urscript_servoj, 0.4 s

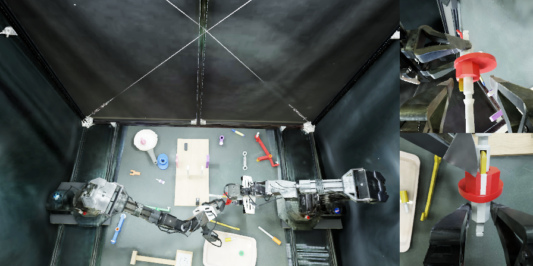R joints -5 -22 52 6 30 -9, 14 -161 113, -1 50 -87, 100 0 -1, 22. L joints -16 27 9 88 45 -9, 3 -105 136, 52 -74 -43, -1 49 -87, 48. Camera -218 11 1249, 43 -1 -90, 2 -100 2
servoj([-0.0949, -0.3869, 0.9054, 0.1072, 0.5163, -0.1519]) # right
rq_move(162) # right
servoj([-0.2798, 0.4667, 0.1579, 1.5418, 0.7770, -0.1631]) # left
rq_move(51) # left

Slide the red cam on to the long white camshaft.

servoj([-0.0959, -0.3878, 0.9090, 0.1080, 0.5228, -0.1509]) # right
rq_move(255) # right
servoj([-0.3174, 0.4207, 0.2009, 1.5289, 0.7989, -0.1763]) # left
rq_move(48) # left
